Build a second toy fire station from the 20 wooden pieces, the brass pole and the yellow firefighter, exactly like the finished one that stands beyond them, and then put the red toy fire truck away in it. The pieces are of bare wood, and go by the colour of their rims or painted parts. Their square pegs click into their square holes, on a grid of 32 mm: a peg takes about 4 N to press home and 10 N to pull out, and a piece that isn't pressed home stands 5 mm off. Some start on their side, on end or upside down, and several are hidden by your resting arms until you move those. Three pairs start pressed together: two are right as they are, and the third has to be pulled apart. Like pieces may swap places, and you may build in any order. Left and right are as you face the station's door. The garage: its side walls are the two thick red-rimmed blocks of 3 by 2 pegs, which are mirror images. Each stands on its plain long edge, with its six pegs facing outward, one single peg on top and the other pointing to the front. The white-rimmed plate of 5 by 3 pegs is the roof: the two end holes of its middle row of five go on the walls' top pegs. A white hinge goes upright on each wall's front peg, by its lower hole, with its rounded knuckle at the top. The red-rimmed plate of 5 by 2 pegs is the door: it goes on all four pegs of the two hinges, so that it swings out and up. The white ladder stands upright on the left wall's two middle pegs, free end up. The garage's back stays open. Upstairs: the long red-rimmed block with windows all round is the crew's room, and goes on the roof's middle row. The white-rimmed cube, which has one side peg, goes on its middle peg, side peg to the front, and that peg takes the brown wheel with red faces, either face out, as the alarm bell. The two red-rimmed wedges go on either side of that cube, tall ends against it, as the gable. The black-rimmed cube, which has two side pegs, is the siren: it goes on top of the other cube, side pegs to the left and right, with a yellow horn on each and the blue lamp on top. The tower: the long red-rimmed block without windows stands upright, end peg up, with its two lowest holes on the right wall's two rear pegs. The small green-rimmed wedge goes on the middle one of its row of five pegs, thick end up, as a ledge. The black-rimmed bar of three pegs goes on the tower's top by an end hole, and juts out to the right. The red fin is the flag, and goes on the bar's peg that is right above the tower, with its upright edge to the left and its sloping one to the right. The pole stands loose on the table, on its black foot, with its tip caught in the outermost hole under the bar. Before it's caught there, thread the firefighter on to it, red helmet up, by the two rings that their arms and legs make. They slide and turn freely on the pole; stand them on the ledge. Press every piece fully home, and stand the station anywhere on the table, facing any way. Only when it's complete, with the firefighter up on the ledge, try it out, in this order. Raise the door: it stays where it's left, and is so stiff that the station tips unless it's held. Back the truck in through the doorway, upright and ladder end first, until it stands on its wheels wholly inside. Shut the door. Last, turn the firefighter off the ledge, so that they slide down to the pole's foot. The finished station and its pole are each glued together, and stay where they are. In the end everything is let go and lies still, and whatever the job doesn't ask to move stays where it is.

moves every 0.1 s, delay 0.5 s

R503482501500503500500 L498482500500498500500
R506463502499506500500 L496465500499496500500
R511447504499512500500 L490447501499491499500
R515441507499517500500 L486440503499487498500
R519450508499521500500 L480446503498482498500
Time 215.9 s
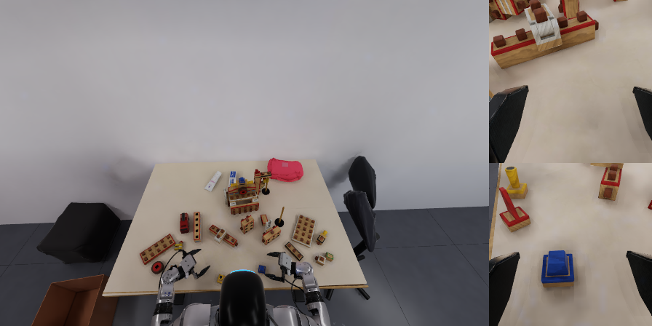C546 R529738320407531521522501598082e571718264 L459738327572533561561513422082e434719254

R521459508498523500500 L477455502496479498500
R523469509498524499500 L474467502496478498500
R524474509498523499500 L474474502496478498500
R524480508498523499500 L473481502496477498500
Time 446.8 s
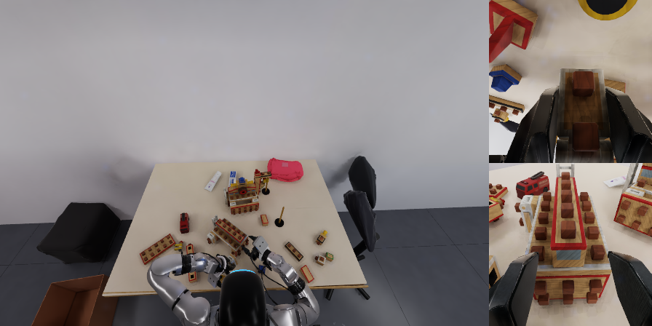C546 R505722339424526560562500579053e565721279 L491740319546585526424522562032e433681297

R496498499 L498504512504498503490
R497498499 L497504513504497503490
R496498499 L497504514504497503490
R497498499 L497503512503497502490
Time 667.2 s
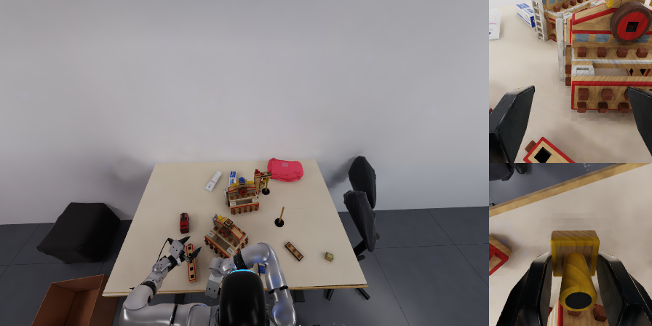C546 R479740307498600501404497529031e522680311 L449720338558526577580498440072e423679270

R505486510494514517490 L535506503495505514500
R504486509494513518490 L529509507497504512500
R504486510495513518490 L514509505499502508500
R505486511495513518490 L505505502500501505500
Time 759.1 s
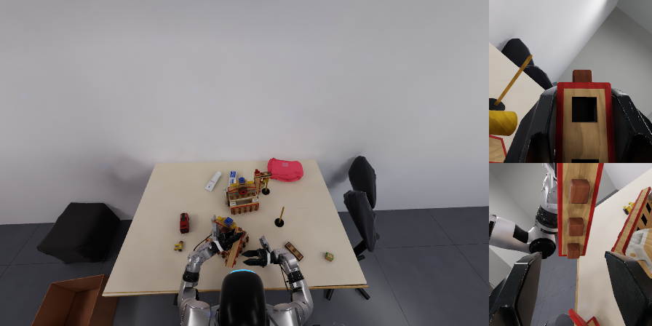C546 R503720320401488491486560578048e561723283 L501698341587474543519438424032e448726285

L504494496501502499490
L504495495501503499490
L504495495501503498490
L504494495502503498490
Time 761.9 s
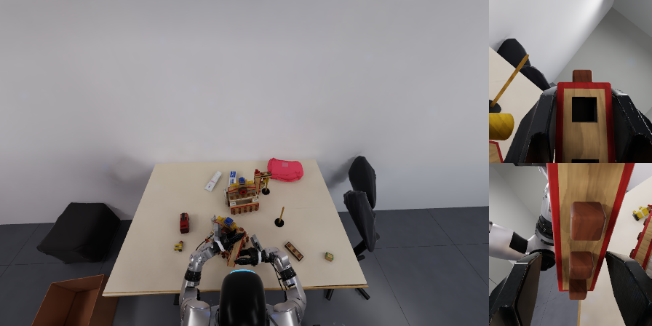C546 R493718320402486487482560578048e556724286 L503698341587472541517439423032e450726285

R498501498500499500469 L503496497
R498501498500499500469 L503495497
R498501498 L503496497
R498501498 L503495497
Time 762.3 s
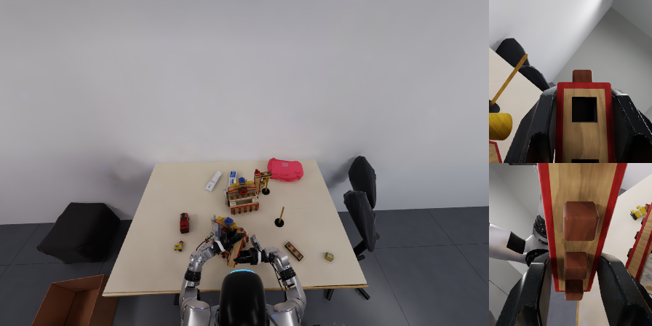C546 R493719321402487488483560578031e555724286 L503698340587472541517439423032e450726285

R498501498 L503495497
R498501498 L503495497
R499500498 L503495497
R499500498 L503495497
R499500498 L503496497
R499500498 L503496497
R499501498 L503496497
R499501498 L503496497
L503496497
L503496497
L502496498
L502496498
L502497498
L502497498
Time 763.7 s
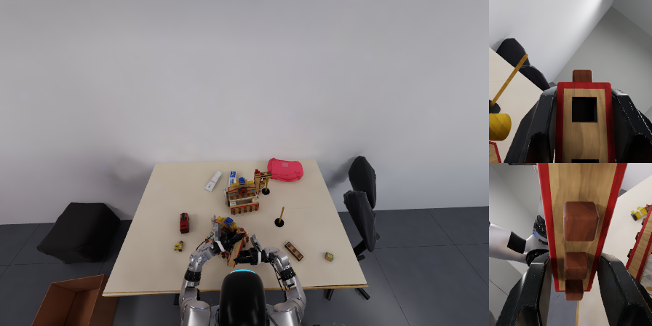C546 R493719320402487488482560578031e555724286 L503698340587472541517439422032e449726285

L502497498
L502497498
L502497498
L502497498
L502497498
L501497498
L502497498500502498515
L502497498500502498515
L501497498500501499512
R502498504
R502498504
R502498503 L499502500
R502498503 L499502500
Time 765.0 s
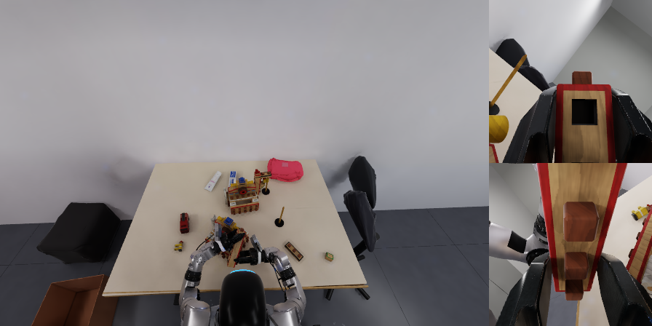C546 R493719320402487487482560578031e555724286 L504698340587472540517440422032e449726285

R502498503 L495503498
R502498503 L492504497
R502498503 L488504495
R501499502 L487503495
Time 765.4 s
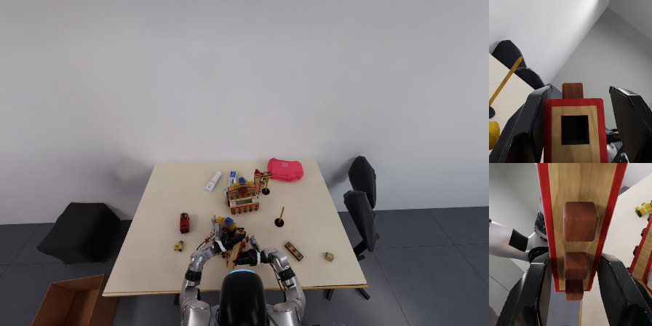C546 R492719319402487486481561577031e555725286 L504696340587471539515440421045e450726286

R501499502 L489503495
L491502496
L492502496
L492502497
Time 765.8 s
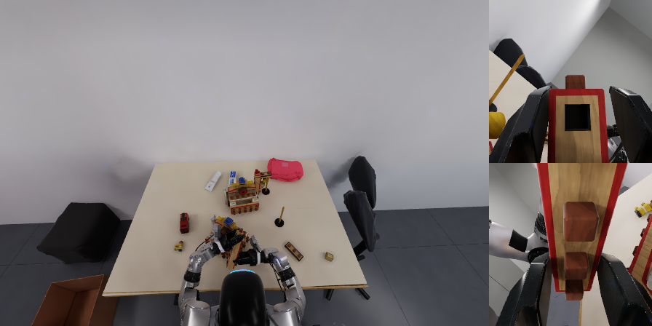C546 R492719319402487486481561577031e555725286 L503697339587471540516439422045e449726285

L492502497
L492502497
L493502497
L495501498
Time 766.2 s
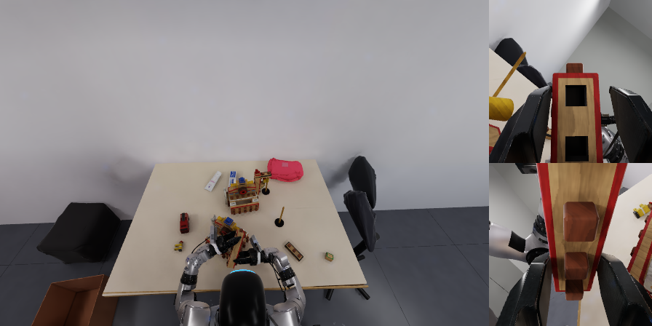C546 R492719320402487487482561577031e555725286 L499698337587471540515439422045e446726282

L498501499
hold
hold
R514496502501502498490 L491500497500498505500
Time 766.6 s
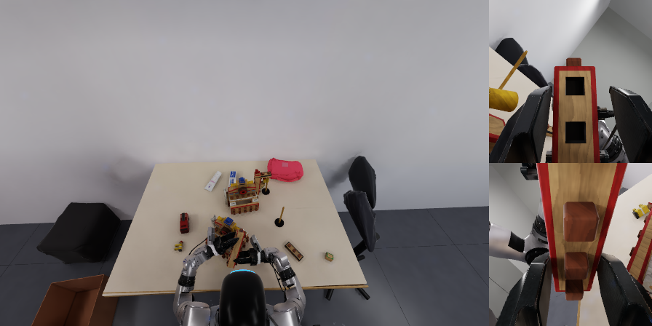C546 R492719320402487487482561577031e555725286 L497699336587471540515439422045e445726280

R529493505503504496490 L483499495500496510500
R527492504503503497490 L484498495500496509500
R526499508506506494490 L486499497501494512510
R528505513509509490490 L486503499500492516510
R531512518512512486490 L485507500501491520512
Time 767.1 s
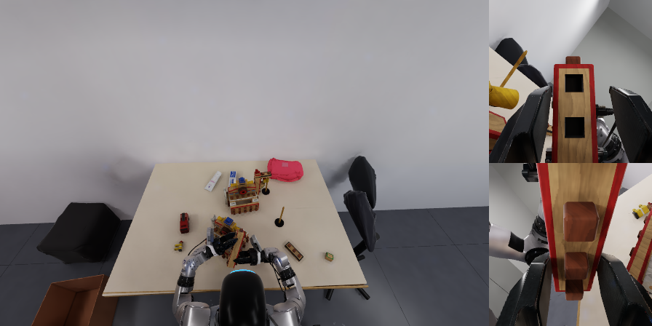C546 R493719320402488487483560578031e556724286 L496699336587472540516440422045e444726280

R528515519513513486490 L487508500500491520507
R526516519513514487490 L489511502500490520510
R527517521514515486490 L489512502500490521507
R527516521515515486490 L489515502500490521500
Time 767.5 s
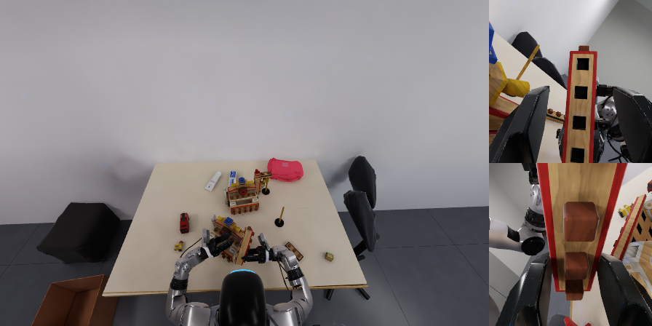C546 R503718323400495493491557582031e561721285 L491699334588484545529443423051e439723278

R528515520515515486490 L488516502500490521500
R529514519514515487490 L488517503500490520500
R530513519515515487490 L488517503501490521500
R525515519515516488490 L488520504500489521500
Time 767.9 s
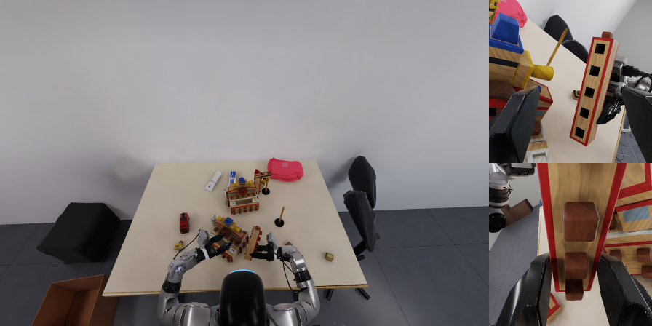C546 R511722328401508506509546588031e566719282 L487702334585503552547452426063e434718276

R521517519516516488490 L489523504500490521500
R504519518513513491490 L491523506500491518500
R491520515509509493490 L493521507500492515500
R485520511505506495490 L493518509501493512500
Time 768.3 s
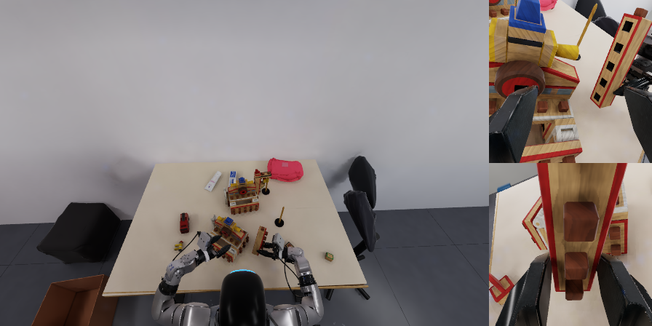C546 R520727334405520525530528591031e568718278 L484707334576523561565466432066e431715276

R486518508504504495490 L495515507500494510500
R492512505503503496490 L495510506501496507500
R492509504501501497490 L496509507500496505500
R492507504 L497509508500496504500
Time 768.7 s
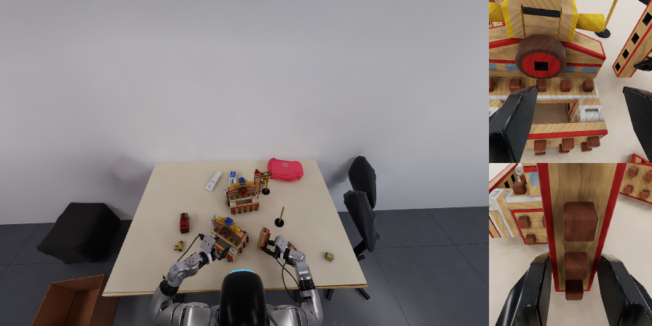C546 R525732340414525544547508588031e567721274 L482714334562539568577483439066e430712276

R491506504 L497509509500496504500
R493506503 L496509508500496505500
R493506503 L496509508501497504500
R493506503 L497509508501497504500
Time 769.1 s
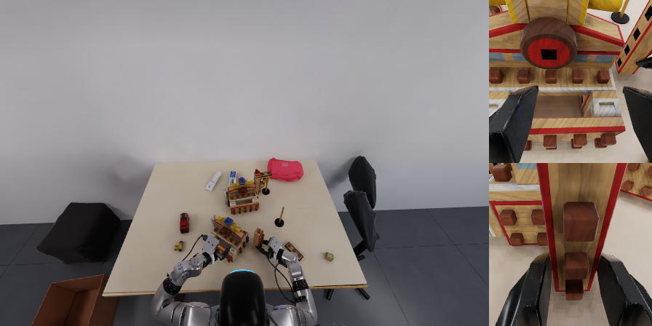C546 R520738343417525550552502585031e563724275 L481719336554546571582493443066e430713278

R493506503 L496508508501496504500
R494504502 L496506507500497503500
R497503501 L495503505500497502500
R499503500 L495502504
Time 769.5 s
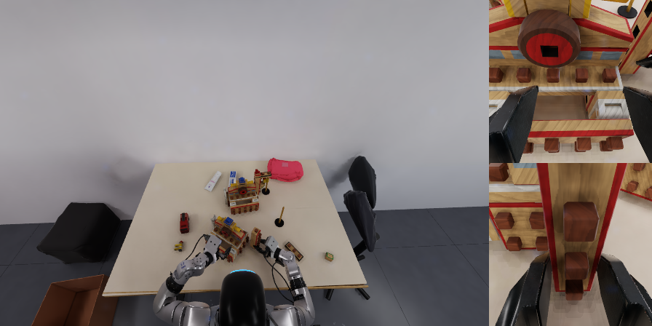C546 R517739345417526550552501585031e561725277 L482722337550548572583496444066e432714280

R500503500 L496501504
R500502500 L496500504
R499502500 L496500504
L496501504
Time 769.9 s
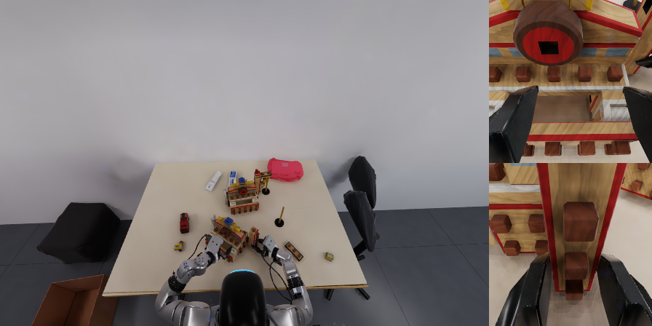C546 R515740346417526550552501585031e560725278 L482724338548550572584499445066e433715280

L496501503
L496500503
L496500504
L496500503
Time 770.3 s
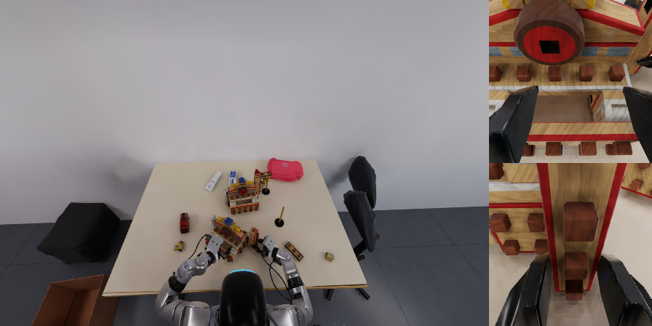C546 R515740346417526550552501585031e560725278 L482724339548550572584499445066e433715281

L496500503
L496500503
L496500503
R500501501500501500490 L499505510
R499502501501501499490 L502508514
R499502501 L504508515
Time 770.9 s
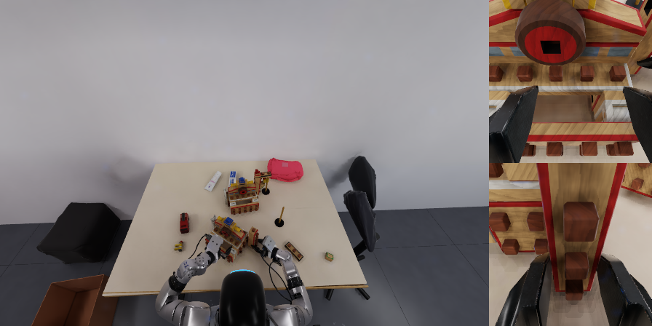C546 R515740346418527550552501585031e560726278 L482724339547550573584499446066e433715281

R500502501 L503508512
R500501501 L503507510
R500501501 L502506509
R499501501 L503505509
L501503507
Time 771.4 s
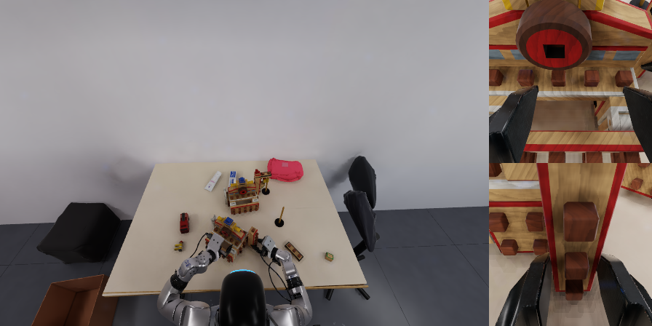C546 R514741346418527551553500585031e560726278 L483725341546550573585499447066e434716282

L502502507
L502503507
L502503507
L501502505
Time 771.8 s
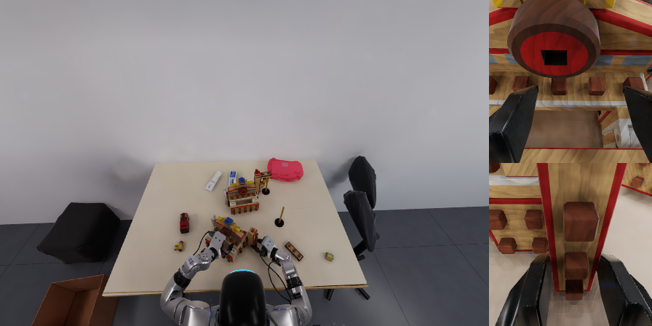C546 R514741346418527551553500585031e559726278 L484728344546550573585499447066e436716284

L500500503
L500498502
L500498502
L500498502
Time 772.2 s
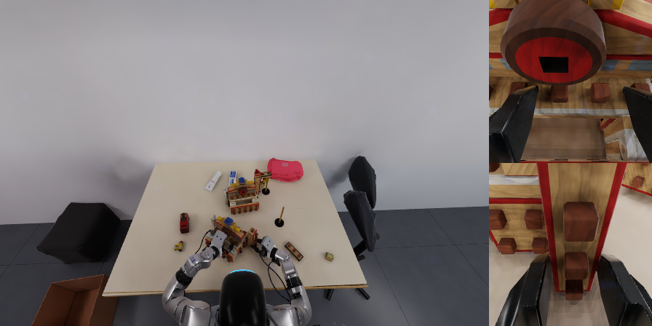C546 R514741346418527551553500585031e559726278 L485729346546551573585499447066e437717285

L500498502
L500498502
L500499502
L500499502
L500499502
L500498502
L500498502
L500498502
hold
L500499501
L499499501
hold
R498500501
R497500501 L500499501
R497500502
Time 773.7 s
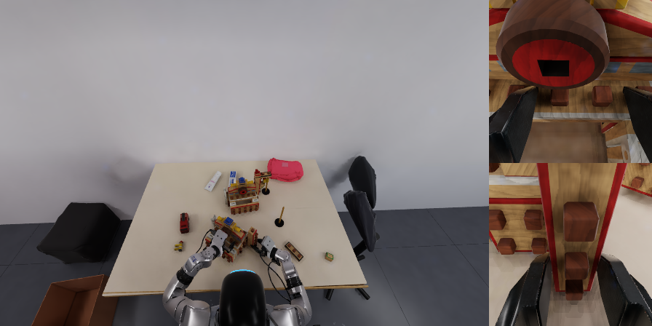C546 R514741346418527551553499585031e559726278 L485730347546550573585500447066e437717286

R497500501
R497500502 L500499501
R496500502 L500498501
R496499501
R498498501
R499498500
hold
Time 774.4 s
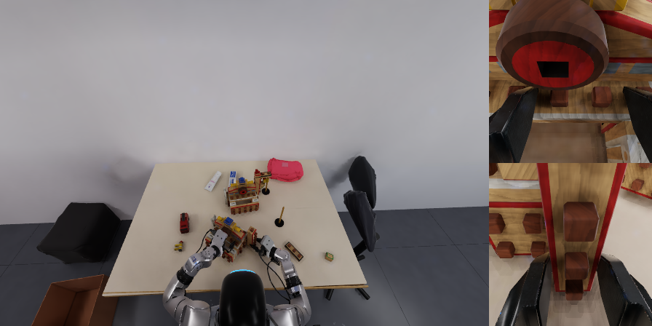C546 R513741347419527551553499585031e559726279 L485729347546550573585500447066e437717286

hold
R499498500
hold
hold
